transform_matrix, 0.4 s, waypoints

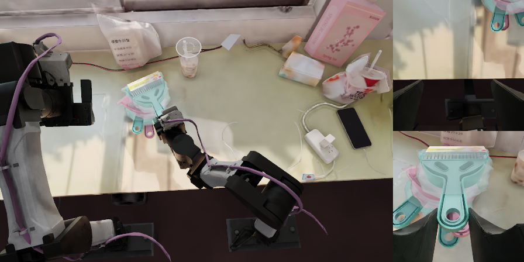R 357 76 129, 90 42 -5, 42 -91 1, 37. L 281 275 305, 49 1 -87, -2 -100 -2, 87. Camera -6 -15 873, 38 -2 -92, -5 -100 0
right matrix: 0.042 0.424 0.904 0.357 0.027 -0.905 0.424 0.076 0.999 0.006 -0.050 0.129; gripper: 0.037
left matrix: 0.872 -0.018 0.490 0.281 -0.028 -1.000 0.012 0.275 0.489 -0.024 -0.872 0.305; gripper: 0.087

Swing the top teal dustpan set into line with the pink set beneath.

right matrix: 0.001 0.616 0.788 0.361 0.015 -0.788 0.615 0.074 1.000 0.011 -0.010 0.143; gripper: 0.021
left matrix: 0.871 -0.018 0.490 0.281 -0.027 -1.000 0.012 0.275 0.490 -0.024 -0.871 0.305
